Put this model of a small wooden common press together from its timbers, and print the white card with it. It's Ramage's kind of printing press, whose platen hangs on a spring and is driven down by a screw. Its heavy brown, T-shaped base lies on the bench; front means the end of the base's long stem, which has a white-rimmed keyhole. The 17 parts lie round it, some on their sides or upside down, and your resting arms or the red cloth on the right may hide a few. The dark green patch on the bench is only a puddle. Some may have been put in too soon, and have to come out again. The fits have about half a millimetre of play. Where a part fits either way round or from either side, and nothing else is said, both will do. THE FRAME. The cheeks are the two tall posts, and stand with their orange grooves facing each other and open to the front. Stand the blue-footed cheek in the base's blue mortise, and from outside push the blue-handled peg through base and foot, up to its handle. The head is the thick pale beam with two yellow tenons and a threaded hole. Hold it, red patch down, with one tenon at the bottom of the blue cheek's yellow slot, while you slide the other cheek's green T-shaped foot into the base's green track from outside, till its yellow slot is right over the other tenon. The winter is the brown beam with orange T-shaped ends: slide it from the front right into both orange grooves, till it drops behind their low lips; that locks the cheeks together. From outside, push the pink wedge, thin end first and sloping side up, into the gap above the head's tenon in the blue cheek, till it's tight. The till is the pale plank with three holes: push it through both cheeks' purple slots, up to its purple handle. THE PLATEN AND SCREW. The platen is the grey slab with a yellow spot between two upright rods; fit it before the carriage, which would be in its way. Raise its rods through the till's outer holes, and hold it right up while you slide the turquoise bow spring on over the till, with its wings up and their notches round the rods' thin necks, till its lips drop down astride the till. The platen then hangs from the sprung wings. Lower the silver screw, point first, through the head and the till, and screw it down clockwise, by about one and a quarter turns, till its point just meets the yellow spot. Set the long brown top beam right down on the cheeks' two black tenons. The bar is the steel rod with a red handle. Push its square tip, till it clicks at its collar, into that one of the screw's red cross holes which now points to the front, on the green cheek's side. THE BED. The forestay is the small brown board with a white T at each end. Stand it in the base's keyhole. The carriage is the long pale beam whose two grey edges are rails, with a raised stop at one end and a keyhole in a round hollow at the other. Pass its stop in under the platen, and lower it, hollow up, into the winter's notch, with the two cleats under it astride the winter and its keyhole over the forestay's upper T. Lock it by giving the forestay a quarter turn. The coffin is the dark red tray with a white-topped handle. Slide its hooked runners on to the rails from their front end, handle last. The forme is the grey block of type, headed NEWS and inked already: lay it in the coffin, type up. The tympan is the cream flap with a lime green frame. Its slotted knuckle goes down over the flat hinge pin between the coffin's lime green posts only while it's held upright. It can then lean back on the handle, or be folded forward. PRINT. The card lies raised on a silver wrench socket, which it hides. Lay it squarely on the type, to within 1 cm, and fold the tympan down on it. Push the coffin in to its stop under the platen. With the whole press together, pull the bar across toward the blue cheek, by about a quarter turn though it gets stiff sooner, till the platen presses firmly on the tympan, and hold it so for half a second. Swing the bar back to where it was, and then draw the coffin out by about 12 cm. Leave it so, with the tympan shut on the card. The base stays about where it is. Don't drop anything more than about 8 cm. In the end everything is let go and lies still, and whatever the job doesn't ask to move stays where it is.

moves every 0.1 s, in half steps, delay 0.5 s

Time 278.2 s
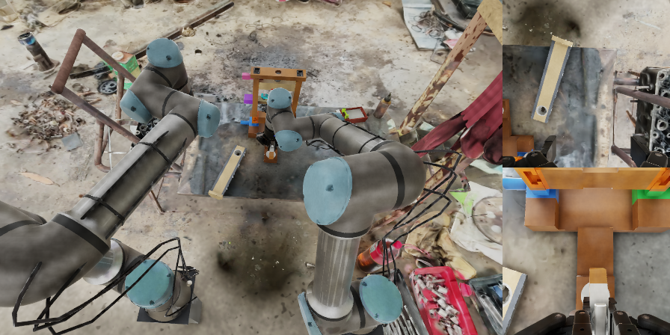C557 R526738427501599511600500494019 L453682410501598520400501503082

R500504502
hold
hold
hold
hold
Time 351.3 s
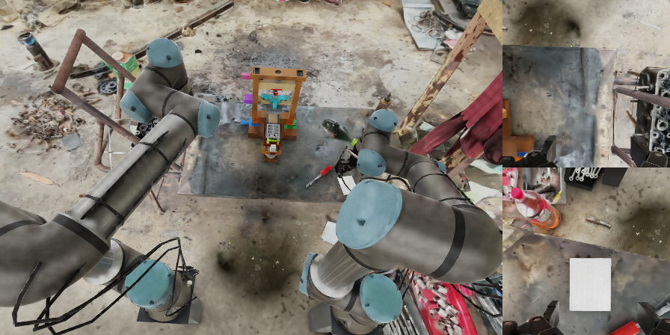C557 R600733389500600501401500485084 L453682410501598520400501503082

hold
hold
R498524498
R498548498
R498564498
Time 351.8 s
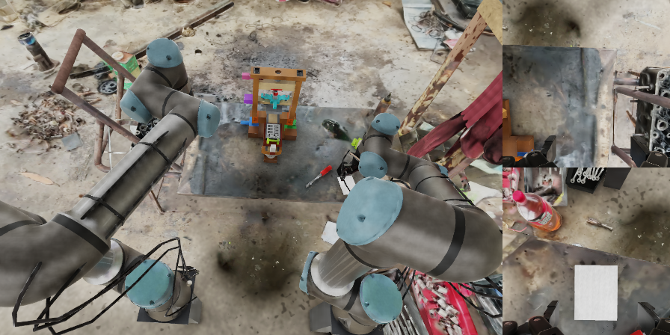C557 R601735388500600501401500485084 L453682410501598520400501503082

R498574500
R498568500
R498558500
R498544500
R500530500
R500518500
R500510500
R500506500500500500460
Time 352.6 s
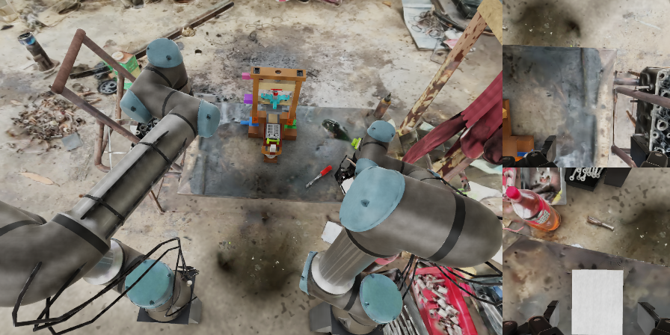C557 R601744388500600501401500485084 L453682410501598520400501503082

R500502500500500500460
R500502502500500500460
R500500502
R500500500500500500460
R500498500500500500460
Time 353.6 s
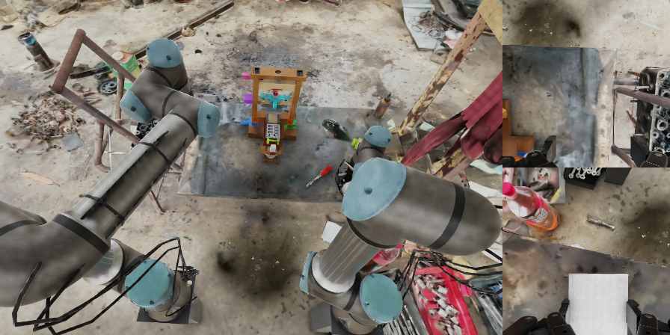C557 R601748388500600501401500485061 L453682410501598520400501503082

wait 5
R494474506
R488450511
R461428532
R434414553
R397408577
R368406596
R345410607
R331418612
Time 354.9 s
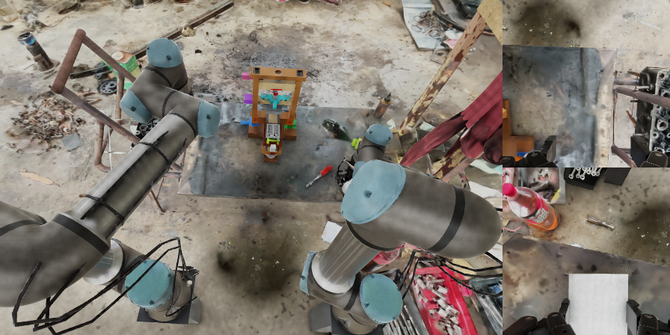C557 R600745389500600501401500485061 L453682410501598520400501503082

R321424614
R315430615500504500490
R311434615500512500490
R309440613500518500490
R307446613500526500490
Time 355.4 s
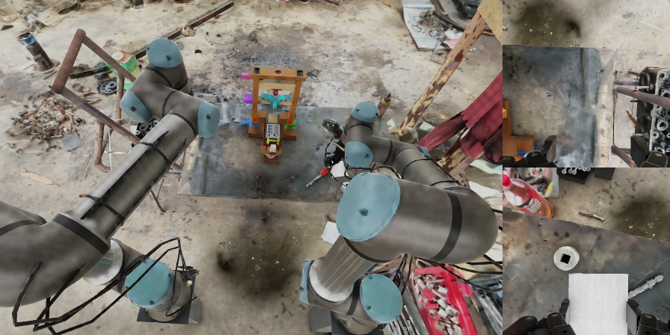C557 R583731402500600501401500485061 L453682410501598520400501503082

R307452613500532500490
R321468606500532500490
R334482600500530500490
R370510580500522500490
R403532563498514500490
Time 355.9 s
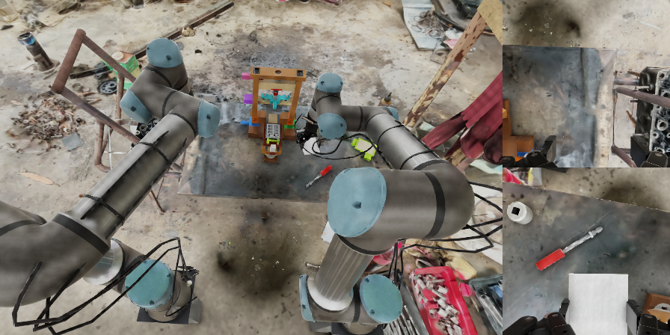C557 R556720420500600501401500490061 L453682410501598520400501503082

R438548539498508500490
R465556524
R481546513
R490534506
R494522502
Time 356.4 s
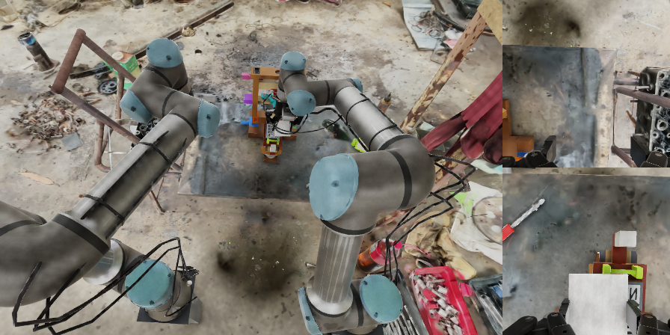C557 R531716435500600501400500505061 L453682410501598520400501503082

R496516500
R498512498
R498508498
R498508498
R500504498
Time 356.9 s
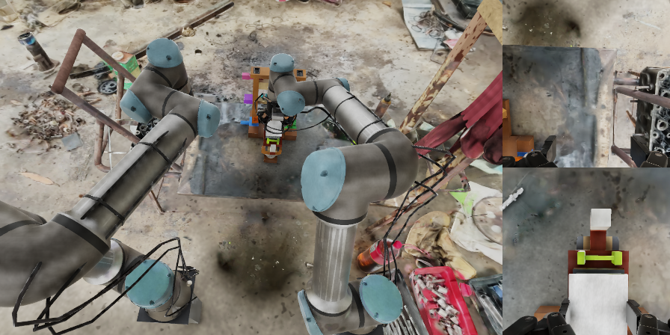C557 R527722438500600501400500506061 L453682410501598520400501503082

hold
hold
hold
hold
R500498502500500500514
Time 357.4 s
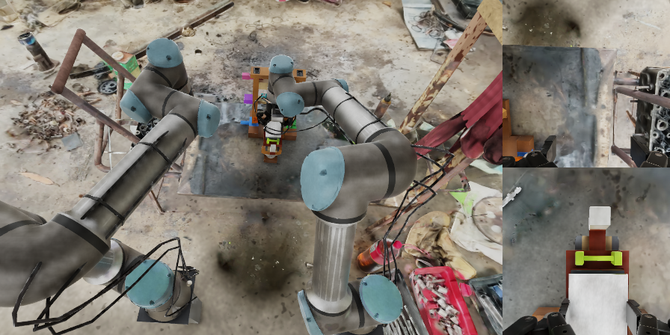C557 R527723438500600501400500506061 L453682410501598520400501503082

R500498502500500500514
R500498502500500500514
R500498502500500500514
R500500502502500500514
hold
hold
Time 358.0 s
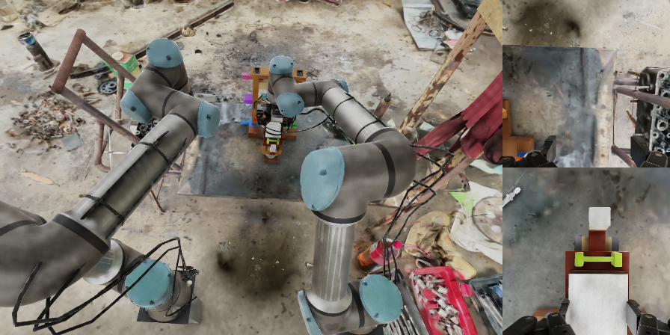C557 R527723438500600500400500506061 L453682410501598520400501503082

hold
hold
hold
hold
hold
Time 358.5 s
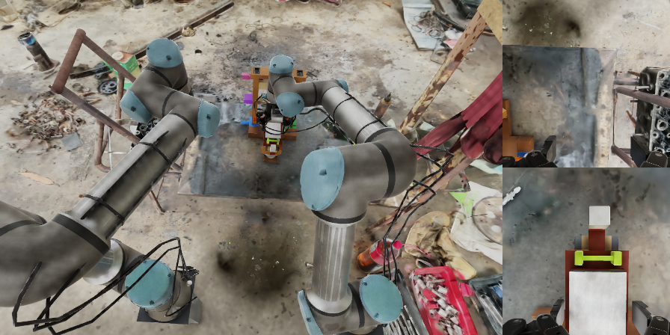C557 R527723438500600501400500506074 L453682410501598520400501503082

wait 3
R500472498498498500474
R500446498498498500474
R504440500498488498474
R508442500498480496490
R528456501498458490480
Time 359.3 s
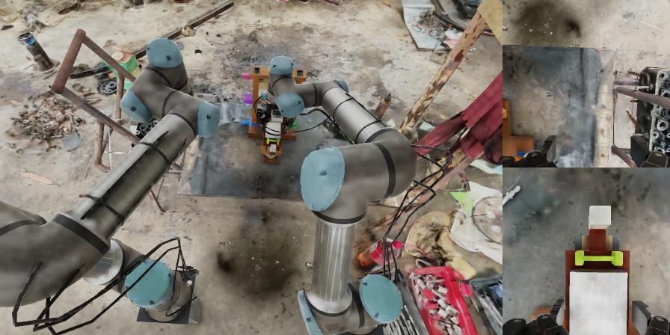C557 R527723438500600501400500506074 L453682410501598520400501503082

R546470500497438484500
R576486497495418478500
R604498493495402474500
R630508488493394472500
R647518483493388470500
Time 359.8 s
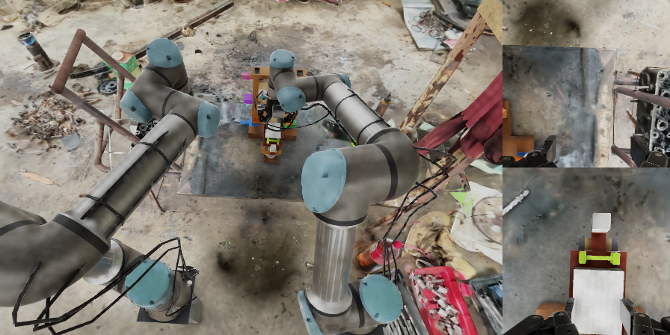C557 R528716438501600500400501501049 L453682410501598520400501503082

R665522478493386468500
R675526474493384468500
R687528471493384468500
R693530469491384468500
R697532467491384468500
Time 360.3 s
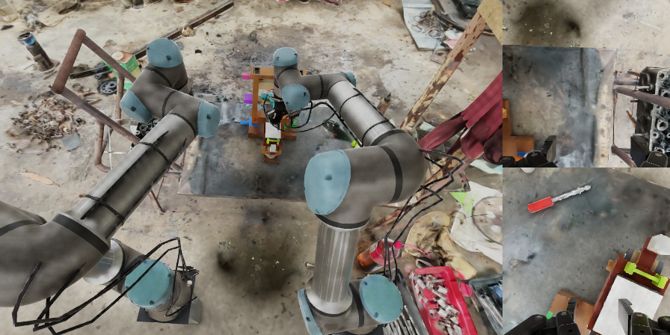C557 R541715437513599501412512455048 L453682410501598520400501503082

R701532465491384468500
R703534463493384468500
R703534463493384468500
R699536463492384466500
R695538465492384466500
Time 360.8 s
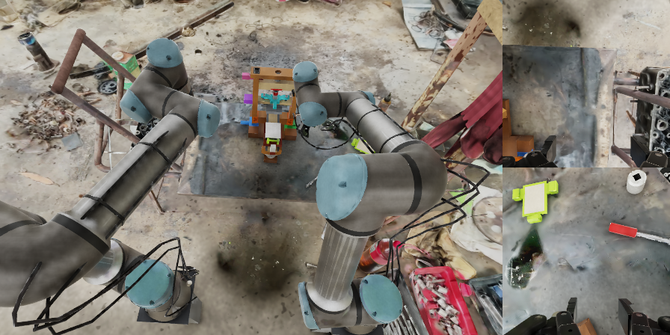C557 R569719433526596510456521412048 L453682410501598520400501503082

R689542467492384466500
R683546470493384468500
R665552476493386468500
R649558481495390470500
R616566491495404472500
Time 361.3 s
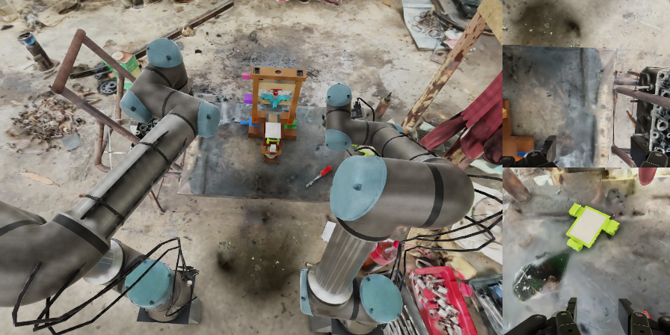C557 R599725428531592524518519404048 L453682410501598520400501503082

R588574496495416476500
R556558499497442484500
R532542501498462490500
R516526501498480494500
R508514500500490498500
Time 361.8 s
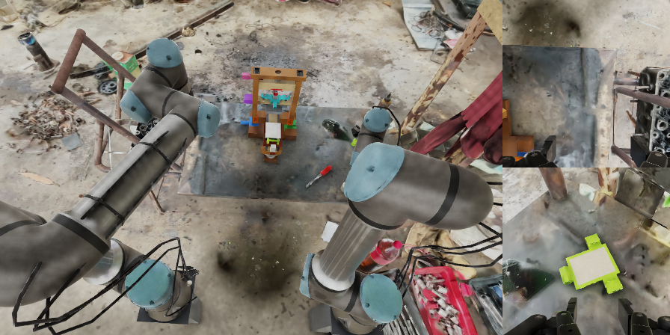C557 R624732425526589538571509430048 L453682410501598520400501503082

R504508500
R502506500
R500504500
hold
hold
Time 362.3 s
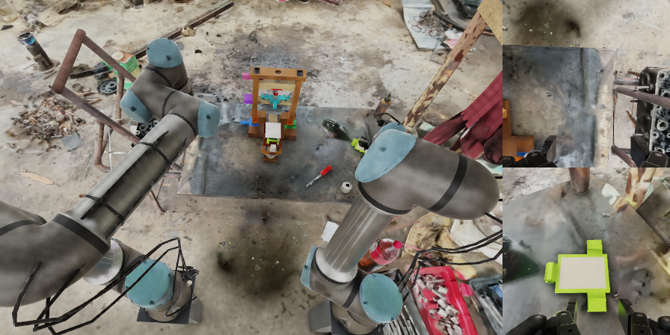C557 R631738425523587543586503450048 L453682410501598520400501503082

hold
hold
hold
R502522504498500498500
R504546508
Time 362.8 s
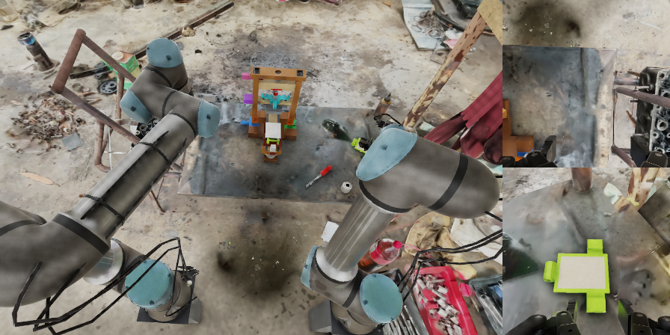C557 R631739425522587544587503451048 L453682410501598520400501503082

R507564512
R507572514
R507566514
R507556512
R504542510
R504530508
R502518504
R502510504
R502504502500500500460
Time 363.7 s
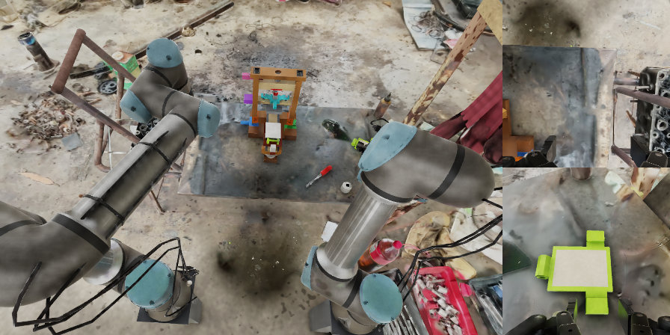C557 R632749426522588543587502451048 L453682410501598520400501503082

R502500502500500500460
R502498502500500500460
hold
R500500500500500500460
R500500500500500500473
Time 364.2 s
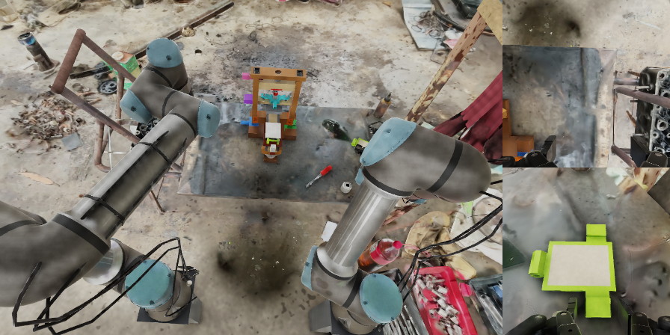C557 R632753427522588543587502451048 L453682410501598520400501503082

R500500500500500500473
R500500500500500500473
hold
hold
hold
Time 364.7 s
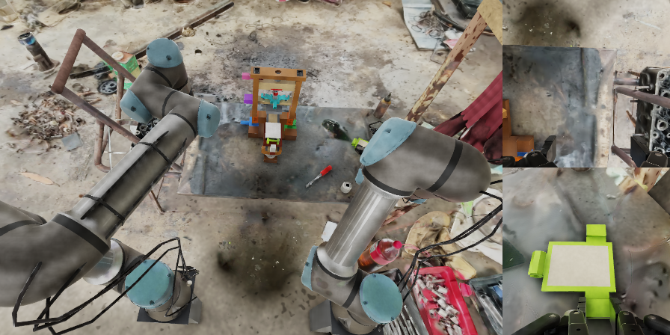C557 R632753427522588543587502451028 L453682410501598520400501503082

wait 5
R498474500502498496490
R496448500504494494490
R474432501511482479490
R452424500517470467490
R410416502526452451490
R374410504533440438490
R340400505539430428490
R318392504542426422490
R306386503544424420490
R300382501544424418490
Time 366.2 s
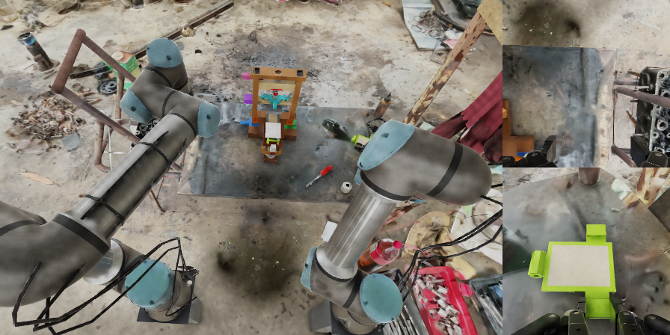C557 R629745427526583549591496458028 L453682410501598520400501503082

R300378499544422418490
R300374497546422418490
R303372493546422418490
R303372491546422418490
R309374487546422416490
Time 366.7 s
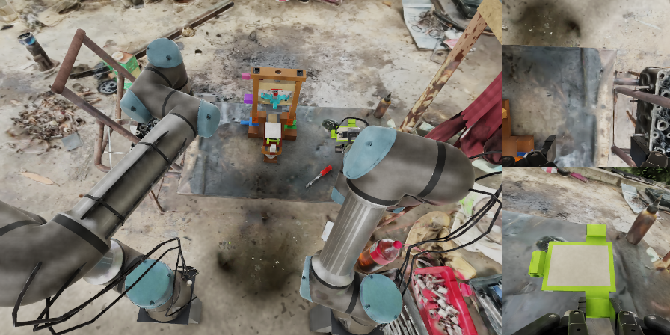C557 R604729429530558575593465490028 L453682410501598520400501503082

R313378485546422416490
R321388480546422416490
R329398478546422416490
R345422475544424420490
R361446472542426422490
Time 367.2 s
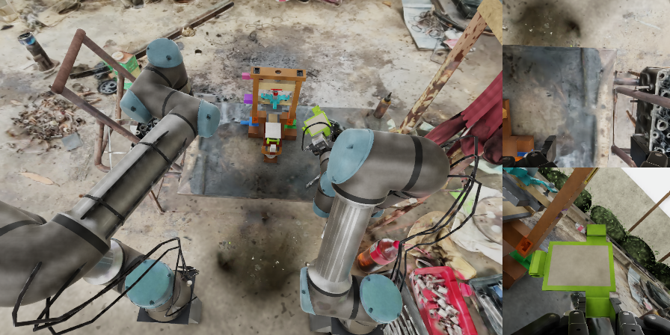C557 R574710429513528595569428511028 L453682410501598520400501503082

R395480475537436432490
R423510478533444442490
R451518484524462459490
R471518489515476475490
R486510495509486486490
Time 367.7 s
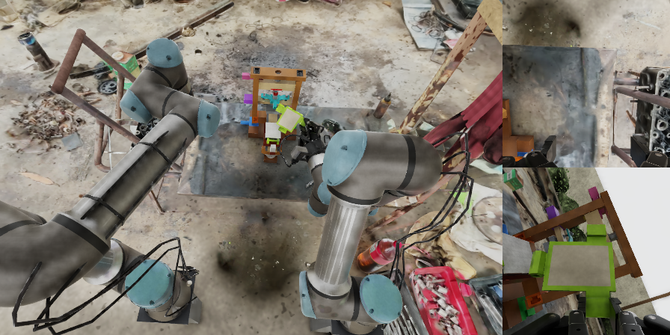C557 R548695426479506598526404512028 L453682410501598520400501503082

R494506496504494494490
R496502498
hold
hold
hold
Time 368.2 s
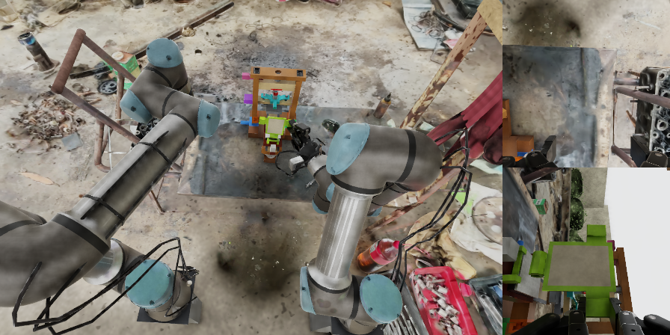C557 R539696424458501591501400502028 L453682410501598520400501503082

R500502500
R502502500500500504490
R504504500
R506504500500500508490
R506506500500500508490
R506506500500500508490
R506506500500500508490
R506506500502500508490
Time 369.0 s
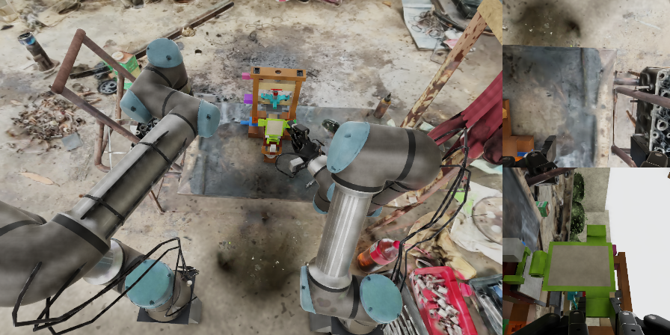C557 R538697423457501590500400501028 L453682410501598520400501503082

R506506500502500508490
R506506500502500508490
R506506500500500508490
R506506500500500508490
R506506500500500508490
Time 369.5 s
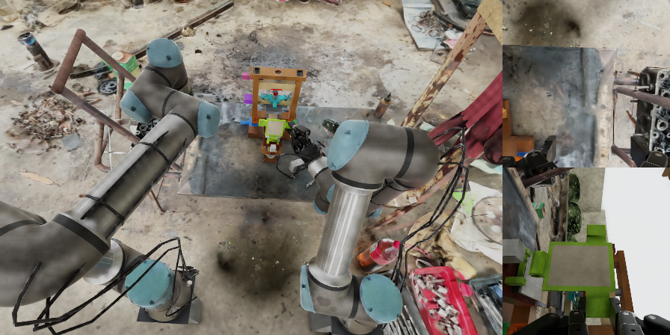C557 R539698423457499590504400500028 L453682410501598520400501503082

R506506502
R504506502
R504506502
R502506500
R502506500
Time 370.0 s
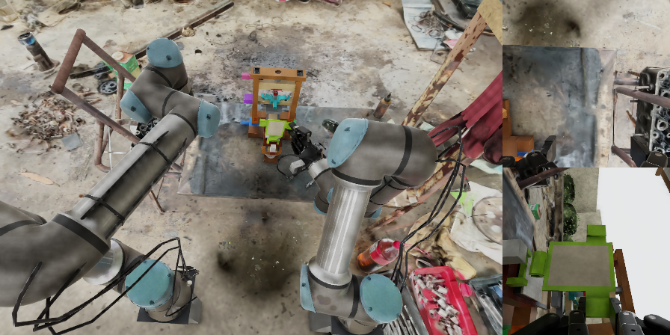C557 R540698423457496590508400500028 L453682410501598520400501503082

R504506500
R504504500
R506502500
R504500500500500496490
R500500500
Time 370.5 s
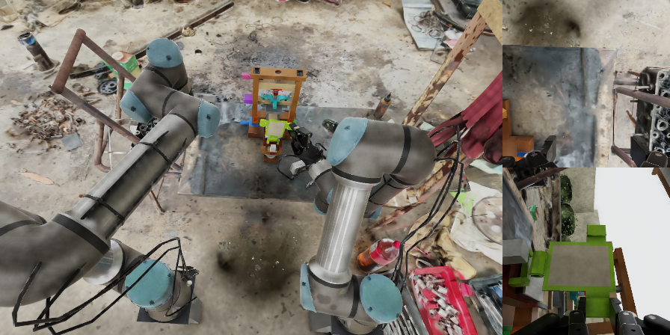C557 R540699423457495590510400499028 L453682410501598520400501503082

R498498500500500492490
R496496500500500490490
R496494500500500492490
R496494500500500490490
R496494500500500492490
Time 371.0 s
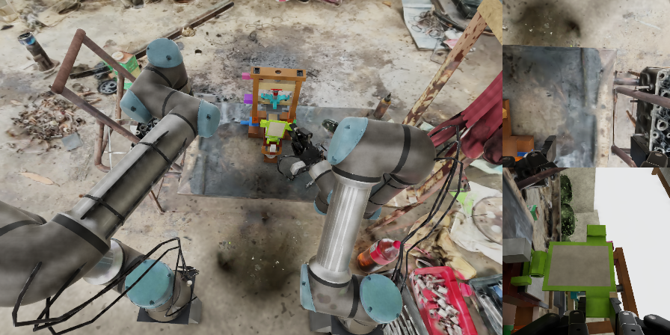C557 R541700423457495590509400499028 L453682410501598520400501503082

R494494500500500490490
R494494500500502490490
R494494500500502492490
R496498500500502494490
hold
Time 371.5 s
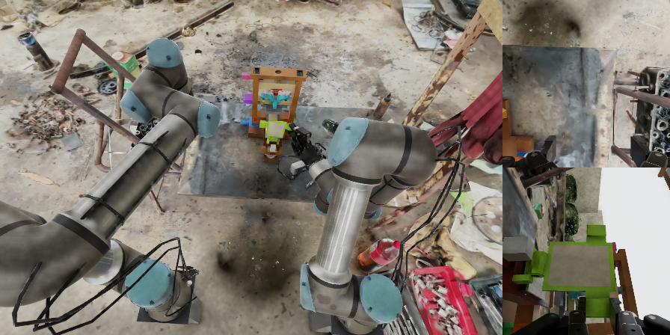C557 R540700423457498590505400500028 L453682410501598520400501503082

R498502500
R498504500
R498504500
R500506500
R500508500
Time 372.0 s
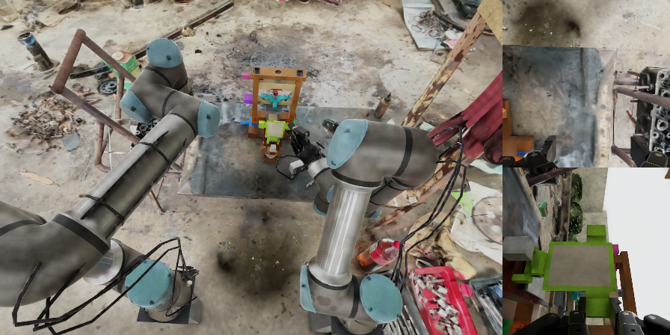C557 R539699423457500590500400500028 L453682410501598520400501503082

R500510500
R500510500
R500510500
R500508500
R500508502
